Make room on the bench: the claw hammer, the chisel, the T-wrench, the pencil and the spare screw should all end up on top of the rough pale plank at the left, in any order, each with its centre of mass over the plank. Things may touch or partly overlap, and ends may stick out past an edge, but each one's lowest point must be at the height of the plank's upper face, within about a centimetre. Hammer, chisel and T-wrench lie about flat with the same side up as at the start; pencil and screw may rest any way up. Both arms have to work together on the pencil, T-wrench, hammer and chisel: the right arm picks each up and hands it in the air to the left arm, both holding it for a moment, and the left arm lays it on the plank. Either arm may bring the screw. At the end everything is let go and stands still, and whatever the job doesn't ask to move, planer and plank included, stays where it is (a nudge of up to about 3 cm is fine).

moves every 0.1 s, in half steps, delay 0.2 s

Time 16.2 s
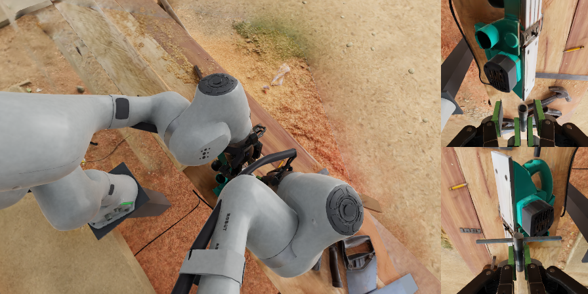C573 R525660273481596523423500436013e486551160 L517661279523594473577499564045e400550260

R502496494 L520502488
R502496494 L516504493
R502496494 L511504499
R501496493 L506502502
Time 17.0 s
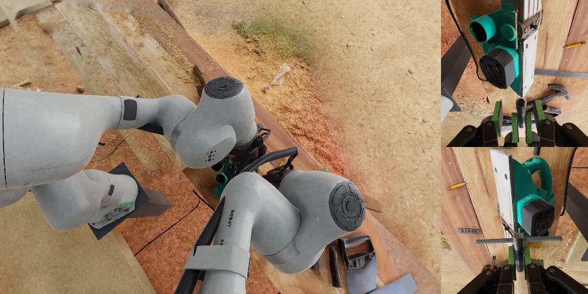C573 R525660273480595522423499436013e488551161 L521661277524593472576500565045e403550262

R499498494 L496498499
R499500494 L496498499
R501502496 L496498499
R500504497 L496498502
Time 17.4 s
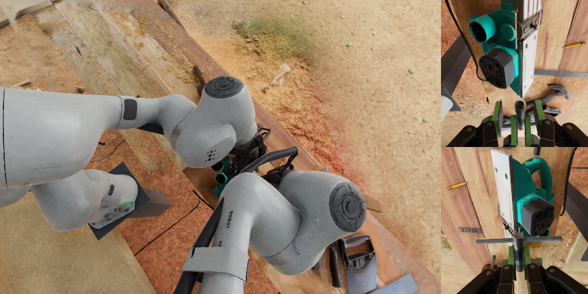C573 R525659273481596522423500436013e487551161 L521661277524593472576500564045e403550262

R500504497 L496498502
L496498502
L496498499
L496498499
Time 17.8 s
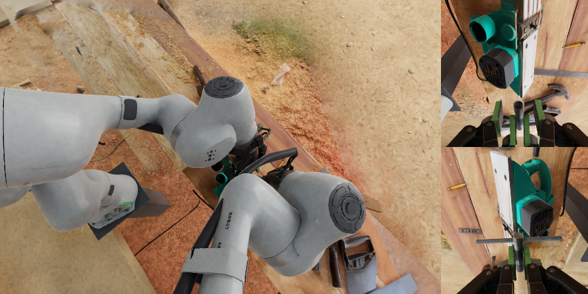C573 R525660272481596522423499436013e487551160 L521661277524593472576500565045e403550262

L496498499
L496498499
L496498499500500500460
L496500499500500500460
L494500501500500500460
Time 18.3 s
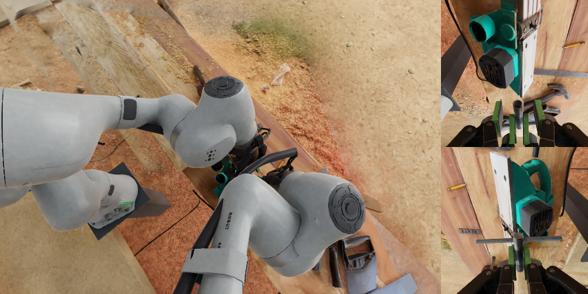C573 R525659272481596522423499436013e487551160 L521661277524593472576500565043e402550262

L496502499499500502473
L496502499499502502486
L496502499499502502486
L497502500499502502486
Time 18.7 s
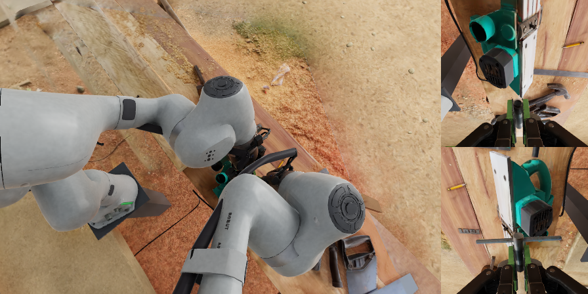C573 R525659272481596522423499436013e487551160 L521661277524593472576500565013e402550262

hold
hold
hold
R503500503
R503500503
R503500503
R503500503
R503500503
R503500503
R504500501
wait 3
R504500501
R504500501500500500532
R504500501500500500532
R506486499500500500532
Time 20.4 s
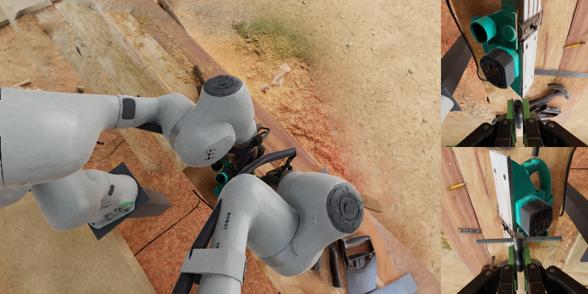C573 R525660272481596522423500436013e487551160 L520661277524593471577500564013e402550262

R504474495500500500521 L503500503
R499460492499498502508 L508498506
R493448489 L509498508503496497490
R498456477495496503500 L509498508503496497490
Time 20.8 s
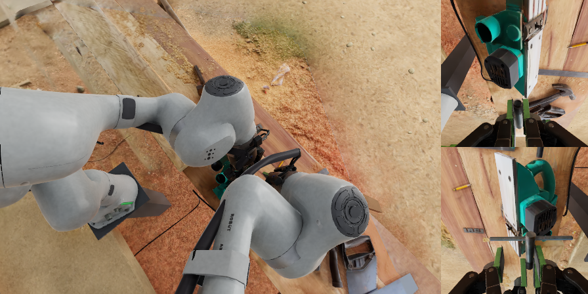C573 R528657272483595525422502438045e485551159 L519661276522593470578502563013e402550262

R505470468495494503500 L509498508503496497490
R519492454495496503500 L494502521
R531510443495498503500 L476506532
R545526426492504504500 L447514560
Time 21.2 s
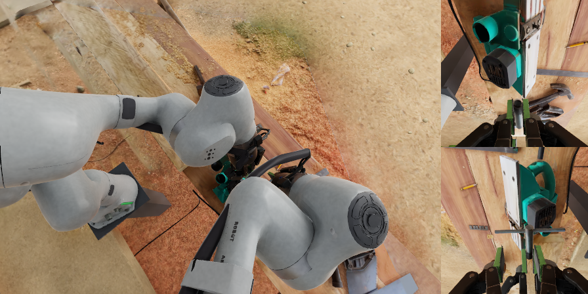C573 R531651270484595526421503438045e484551157 L520661277523593471577501563013e402550262

R552536413492508504500 L420520580
R558544406492512504500 L391524600
R564546402493516502500 L371526606
R566550402496520502500 L360526610
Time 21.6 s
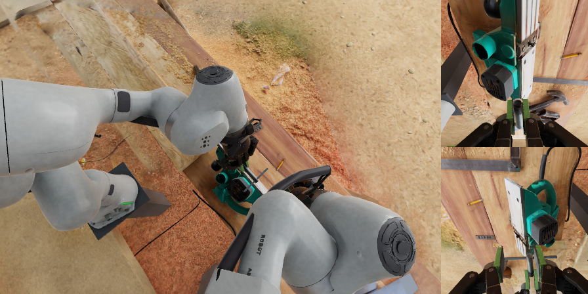C573 R541655260484595525418501443045e483551155 L513665289523593471577501564013e401550263

R566552402496522502500 L356528608
R564552405496524502500 L358530606
R564552408496524502500 L361532606
R563554412496526502500 L363534606
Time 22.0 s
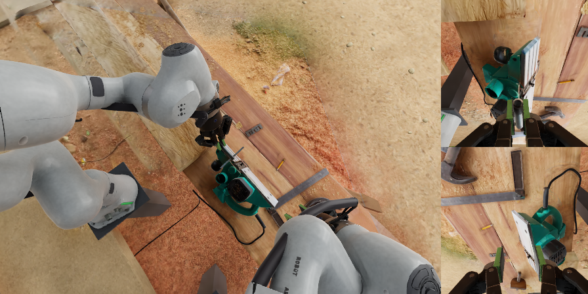C573 R555663246488596526410501456045e484551155 L493670308524593471576500565013e397550263

R565556413496526502500 L366536605
R567560418496528505500 L369540605
R568564419496526505500 L371546606
R570570423497526507500 L375554607
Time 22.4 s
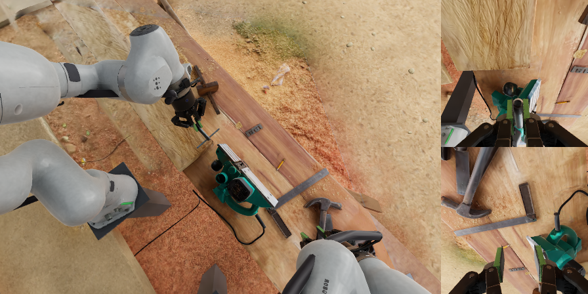C573 R570670230496596527403503474045e487550155 L470676329525593473576498565013e396550267

R570574426497526507500 L378560610497506503490
R571578428497524507500 L385562610497506503490
R572580430497522507500 L392564611497506503490
R567580436497518507500 L406566601497504503490
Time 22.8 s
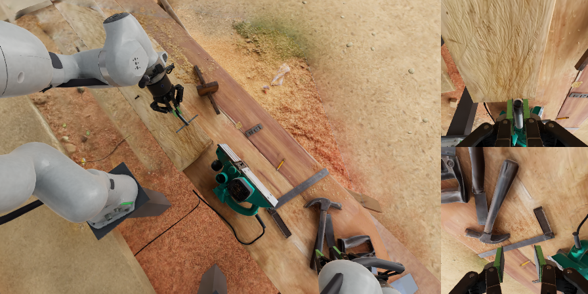C573 R581677218501596527401504490045e493550157 L453683343525593473576498565013e397550274

R565576442498516509500 L416568594497504503490
R560570454498512509500 L439572572497504503490
R559566462500510510500 L456574554497504503490
R550564473501506508500 L479566532
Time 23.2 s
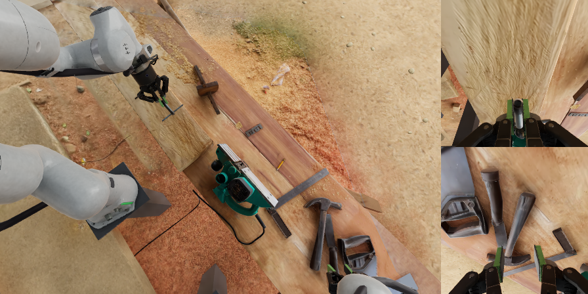C573 R592687205504597526400503503045e504551159 L438692357525593473576498565013e402552287

R544562481501504508500 L496556517
R533560494502502507500 L505540509
R523558503502498507500 L509526505
R513546513502496507500 L510514503
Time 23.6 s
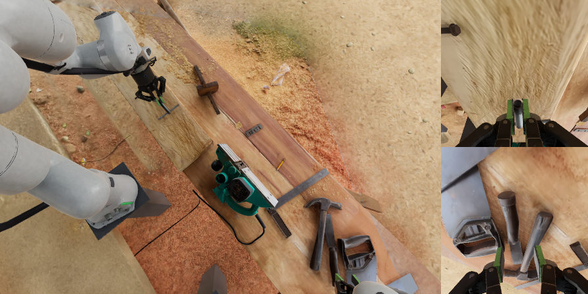C573 R599694198505597524400503509045e514552160 L434701360522593471577501563013e406555296

R503532518502496507500 L512506502
R499520520504496508500 L512502502
R496514520505494507500 L512502502
R495512519503494505500 L512502502
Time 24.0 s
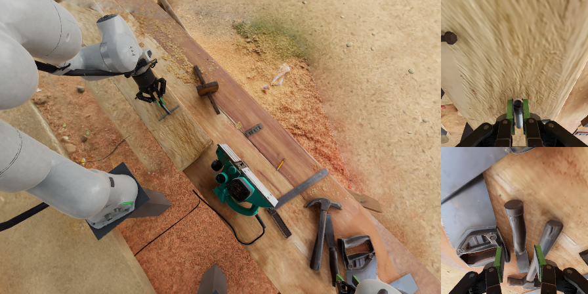C573 R602698198505597524400503509045e520554161 L434702360522593471577501563013e407556298

R493512518503494505500 L512502502
R492512517502496507500 L510502500
R492510517502496507500 L507504501
R496506512 L504504501
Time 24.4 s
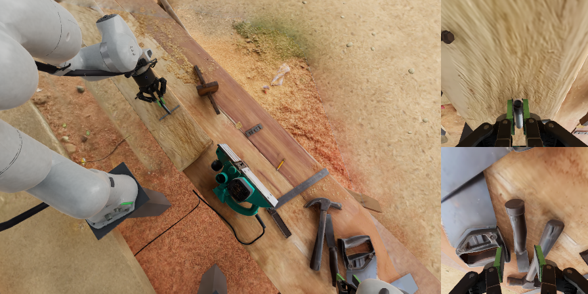C573 R602698198503597525400502508045e521554161 L435702361524593471577500564013e407556298

R498504506
R499500502
hold
R500496497
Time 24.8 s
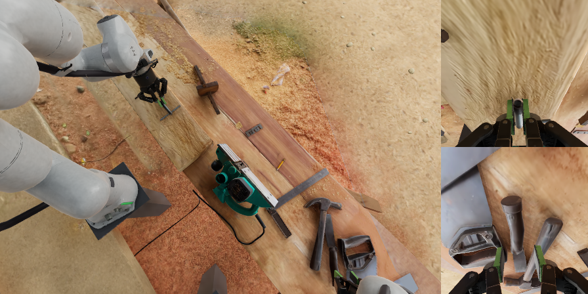C573 R601700200501597525400499506045e522555162 L436703361524593471577500564013e407556298

R500496497
R500496497
R498496499
hold
hold
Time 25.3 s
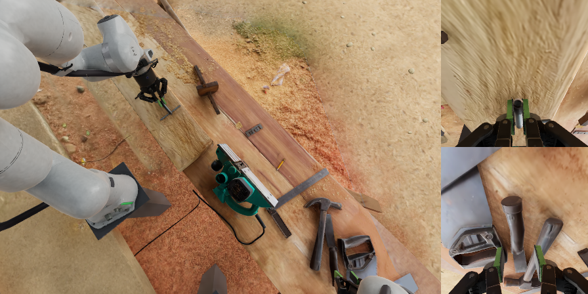C573 R601700200501597526400499507044e523555162 L436703361524593471577500563013e407556299

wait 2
R500516500 L500498500500500500532
R502536504 L500498500500500500532
R504560508 L500498500500500500532
R506584512498502499500 L500500500500500500521
R509590515 L500500497500500500508
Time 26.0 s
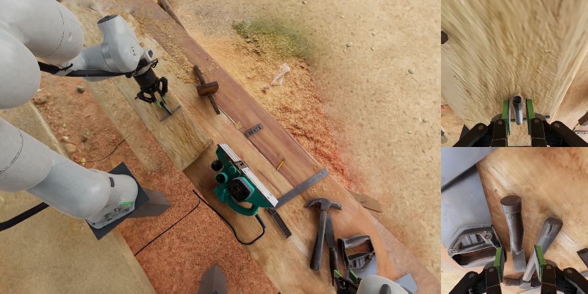C573 R601702201501596526400499506044e526556163 L436703361524593471577500563041e407556299

R510588516
R513572513
R514556511
R513538506
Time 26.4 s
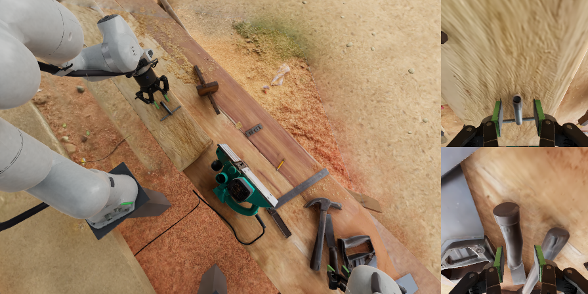C573 R600712203501597526400499507045e532559165 L436703361524593471577500563045e407556299

R509528502
R507520501
R507514498
R507512498
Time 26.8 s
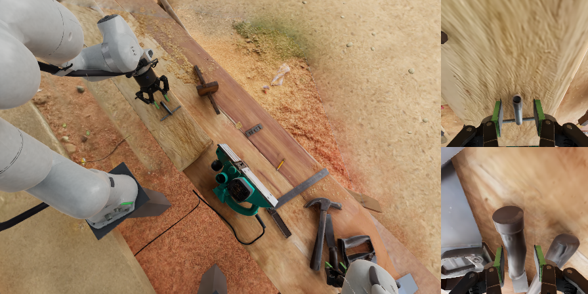C573 R601715204500597526400498507045e536562166 L436703361524593471577500563045e407556299

R507512498
R504512498
R503512500
R502508501
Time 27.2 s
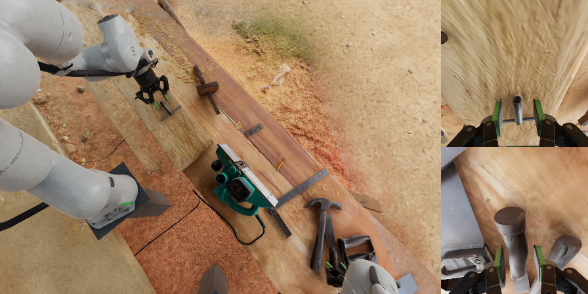C573 R602715203501597526400499507045e537562166 L436703361524593471577500563045e407556299

R502504501
hold
hold
R500496500
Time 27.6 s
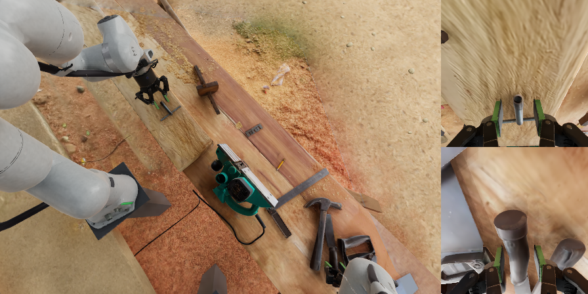C573 R602717203501597525400500507045e538563167 L436703361524593471577500563045e407556299

hold
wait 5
R498496499500500500460 L499486502
R498496499500500500460 L496474505
R498496499500500500460 L495456506
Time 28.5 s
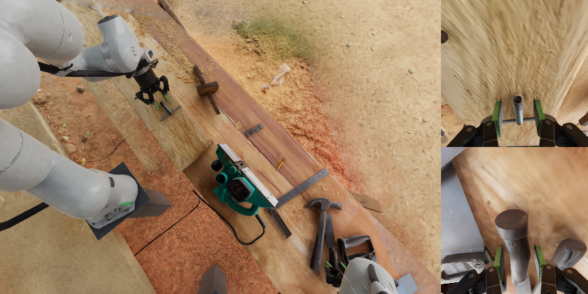C573 R602717204501597525400500507043e538563167 L436703361524593471577500563045e407556298

R497498500500500500471 L492442507
R497498500500500500471 L497438495
R497498500500500500471 L501438486
R495496491500506500490 L515440469495498506500
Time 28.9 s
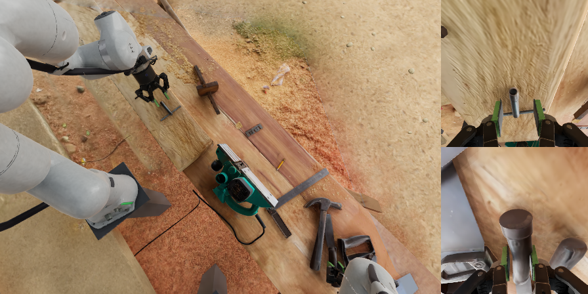C573 R602717204502597525400500507029e538563167 L437696362526593473577497563045e405554294

R495494481500510500490 L528444453497500507500
R494492472500512500490 L542442436497500507500
R492488465500514500490 L553438425497500507500
R493468461498510499490 L559434417498500509500
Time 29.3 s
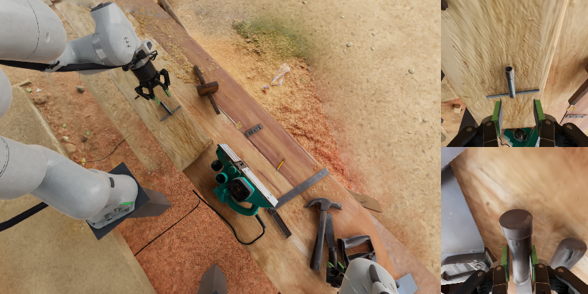C573 R602717203502597526401499511029e537563166 L442689358527592472577497563045e402552287

R494448459498506499490 L561432415498498509500
R491412472 L559432414499498507500
R486382486 L559434414499498507500
R461364517498494499490 L561436415499498507500
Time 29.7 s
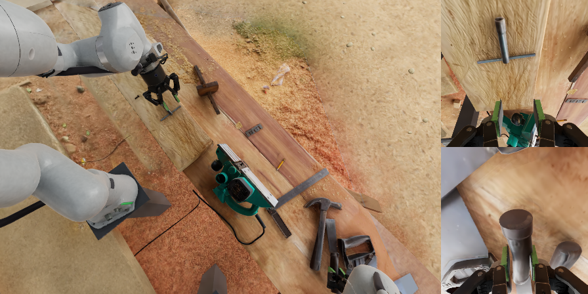C573 R602711198503596526401499514029e531559164 L456679344526592471578498563045e398550275

R435358545498488499490 L563438415499498507500
R404368571497478500490 L568440416499496504500
R385382585496472499490 L571442416
R377400591494468498490 L573444415
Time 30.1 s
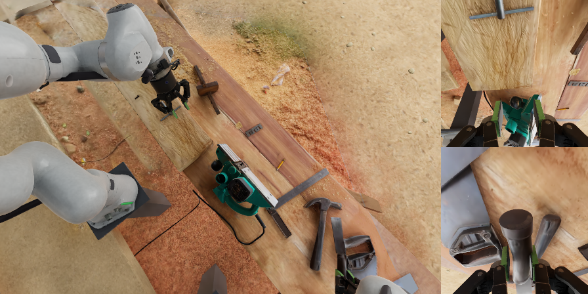C573 R597694204501596528400499508029e516553161 L465672333525593471578498562045e394550266

R378414594494464498490 L573444415499496504500
R379424595494462498490 L573444415499496504500
R381430597494460498490 L575446417499496504500
R384436599493458497490 L578446416497496503500
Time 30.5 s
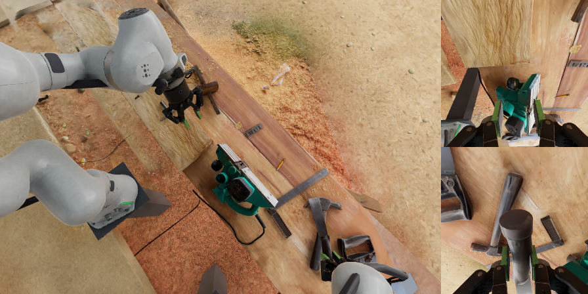C573 R578680221496596529401499487029e497550158 L478665321525593472578498562045e390551259

R386440600493458497490 L579444418497496503500
R389442603493458497490 L584446419496496505500
R390442607493458497490 L585446417496496505500
R395444611494462498490 L587450418496496505500
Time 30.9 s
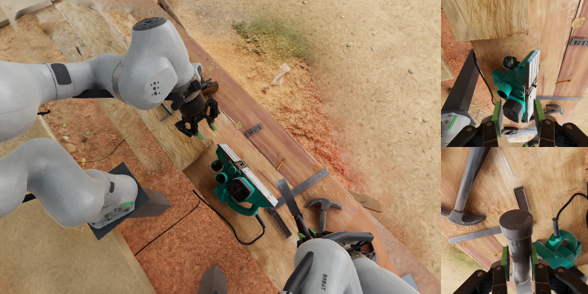C573 R556672240488596526408500461029e487550156 L491657306525593472578498563045e388551255

R398446613495464496490 L588454417496496505500
R407452605495470496490 L585462420496496505500
R418458598494474498490 L586470425496496505500
R432466587494482498490 L582482433496496505500
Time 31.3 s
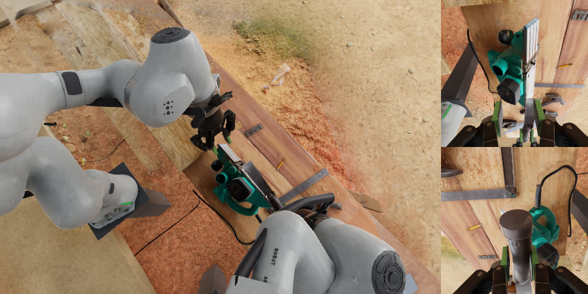C573 R540665255485596524417501444029e484551155 L502652294525593473578498563045e388551254

R443474580493486499490 L583492441495496503500
R460482568494494501490 L577506449495496503500
R471488559494498501490 L572516455495496503500
R489492542494500501490 L558532467495496503500
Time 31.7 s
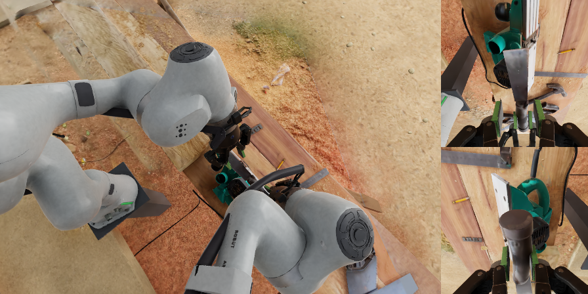C573 R527661266483596522424502436029e484551156 L511649284525593473578497563045e391551255

R500496528493502499490 L549542475495496503500
R509496520494504498490 L537546483495496503500
R511496514494504498490 L530546488495496503500
R511496514496504499490 L525540492496496505500
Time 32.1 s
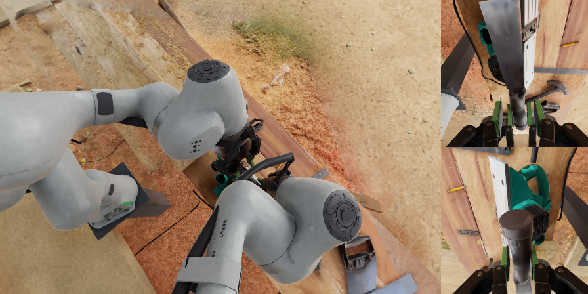C573 R525660269482596521424501434029e485551158 L516654279525593473578498563045e396551257

R511494514496504499490 L519534492
R508496512 L515522494
R507498508 L514514496
R505500504 L513506497
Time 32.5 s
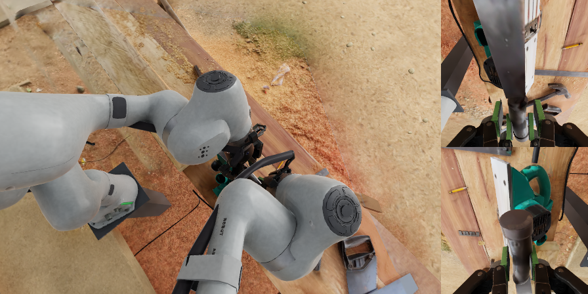C573 R526660271483597520424501435029e487550159 L518660279524593472578499563045e399550260

L511504496
L511504496
L511504496
R497498497 L511504496
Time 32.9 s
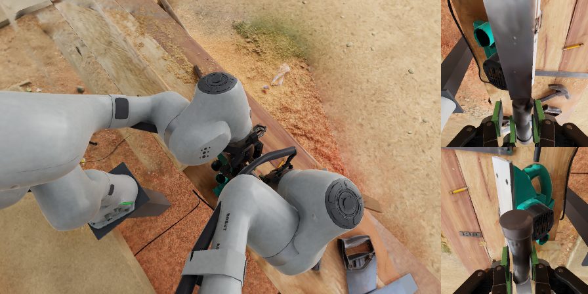C573 R526660272483597520423499436029e488550160 L518660279524593472577499563045e400550260

R497498497 L511502499
L510500500
L507498501
R501498496 L504498501
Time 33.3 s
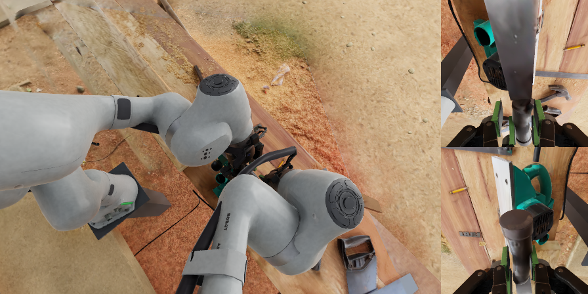C573 R526660272483597520423499436029e488550160 L519661278524593472577500564045e401550261

R501498496
hold
hold
L496498502
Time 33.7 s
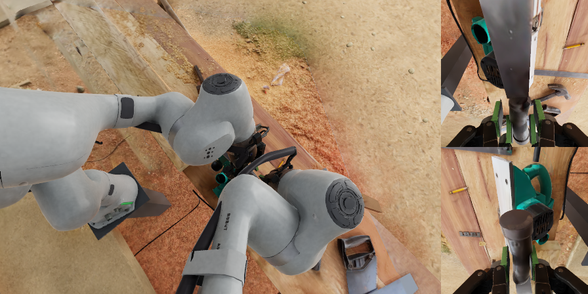C573 R526660272483596520423500436029e488550160 L520660278524593471576500564045e402550262

L496498502
L496498502
L496498502
L496498502
L496498502
L496498502
L496498502
L496498502
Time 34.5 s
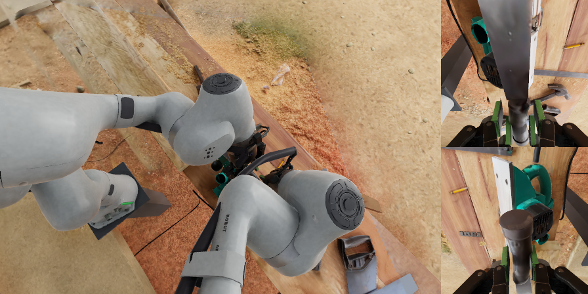C573 R526659271483597520423500436029e488550160 L520660278524593471576500564045e402550262

L496498502
hold
hold
L497498500500500500460
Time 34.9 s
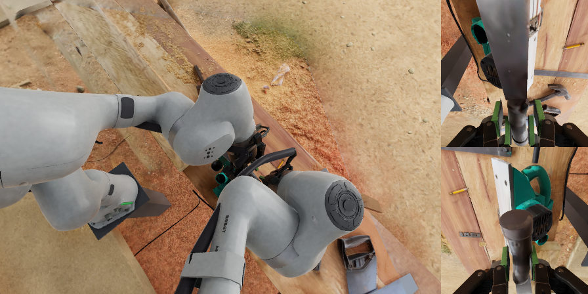C573 R526660271483597520423500436029e488550160 L520660278524593471577500564045e402550262

L499498502500500500460
L499498502500500500460
L499498502500500500473
L499498502500500500473
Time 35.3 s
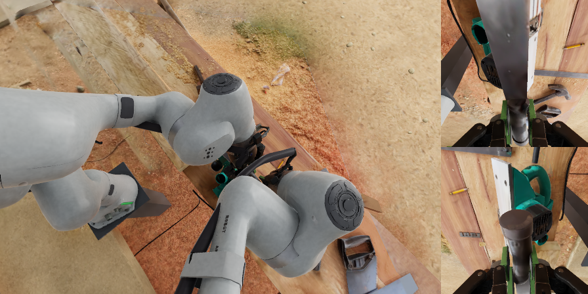C573 R526660271483597520423500436029e488550160 L520660278523593472577500564026e402550262

L499498502500500500473
hold
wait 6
R500500503500500500517
R500500503500500500517
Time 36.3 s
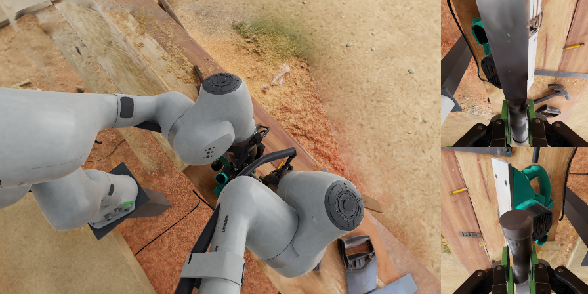C573 R526659271483597520423500436029e487550160 L520660278523593472577500564026e402550262

R503490500500500500517
R504478498500500500510
R506458492 L489500514
R507440488 L473502530
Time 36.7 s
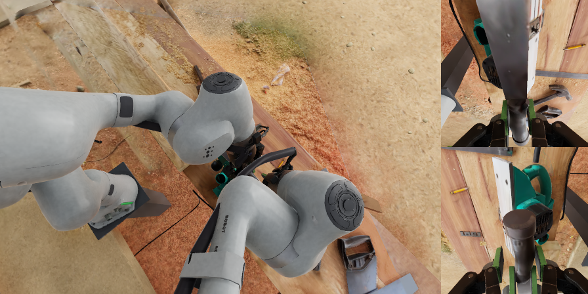C573 R527658272484597521423501436046e487550159 L519660278523593471577501564026e401550261

R515430481496496502500 L441508558
R523426478496492502500 L413514579
R543442473497482500500 L385520598
R561458469496472499500 L366524608
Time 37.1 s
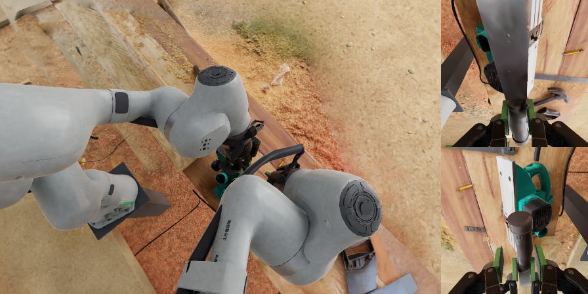C573 R528649271483596521423501436046e485550157 L513661285522593471576502565026e399550261

R583486467496458499500 L358526612
R596506467494446501500 L357526611
R601528474494438501500 L360526610503504497490
R601544484493432502500 L362526610501504496490
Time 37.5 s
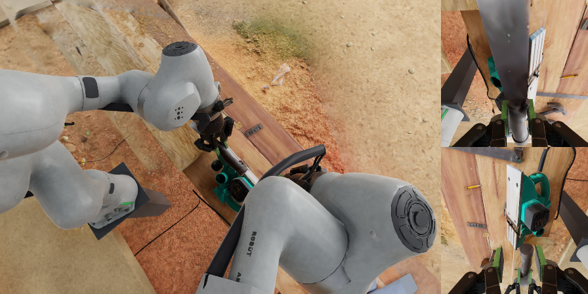C573 R537642266482596519434503425046e486550156 L493665303522593471576502565026e393550259

R594556489492430504500 L365528610501504496490
R589560492493428505500 L368530609501504496490
R583560493493428505500 L369530608
R580558493495428503500 L371532609
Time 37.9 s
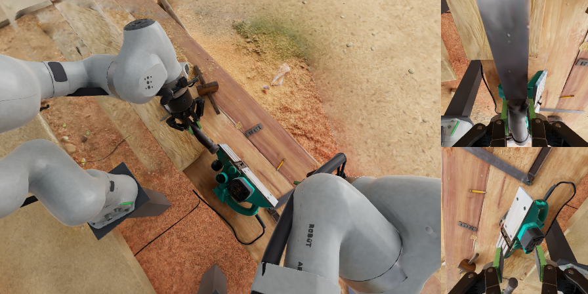C573 R551647262478597512462503408046e496550161 L471668322523593471576502565026e390551258

R577558490495428503500 L373536613
R573558489495428503500 L375542617
R571558488495428503500 L378544623
R571560488495428503500 L379546628497506500490
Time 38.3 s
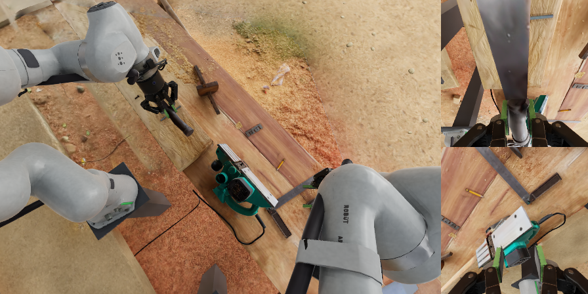C573 R562655260476597503496502400046e507552168 L449671338525593473575499566026e390550262

R571562488495428503500 L379548631499506502490
R568564488495428503500 L375550633497508503490
R568566488495428503500 L375554633496508502490
R567568487493428505500 L374556634496508502490
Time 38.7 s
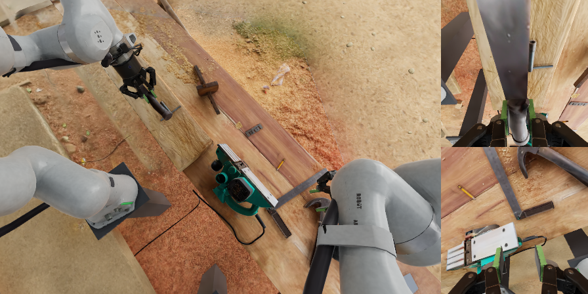C573 R571662259477597495530502405046e516555174 L428676355525593474575498566026e393550274

R568572486493428505500 L371560635496508502490
R568574486495428503500 L371562635497508503490
R568580483495428503500 L376566631496506502490
R569584484495428503500 L383568629497506500490
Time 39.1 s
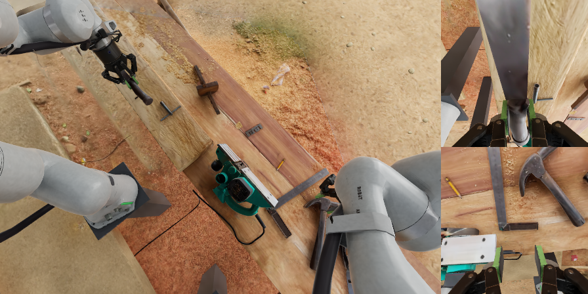C573 R580670257481597486561500421046e524560178 L407681373525593473575499566026e397553291

R569590484496430502500 L402570619497506497490
R570596487496432502500 L415572609497506497490
R563598486497438503500 L440576587498506496490
R555596486497444503500 L459580573498506496490
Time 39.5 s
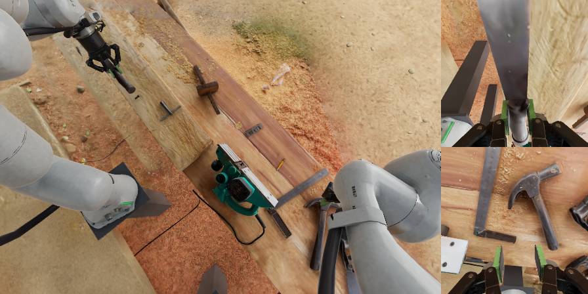C573 R589680254488597479584499445046e530564182 L387687389522593472576501565026e398560309

R545590485497452503500 L484576549499504494490
R537584486497460503500 L502572532499504494490
R526574487496470502500 L512560520501504493490
R518566487496480502500 L516548515502504494490
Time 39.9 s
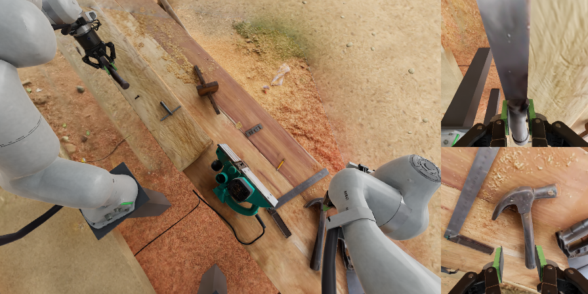C573 R595692252492597477594499466046e536568185 L380695396522593471576503565026e398567319

R512550489496486502500 L516536515502504494490
R509536492497488503500 L515530517504504495490
R507526495499490502500 L515528517505504494490
R507520495499490502500 L513528516505502494490
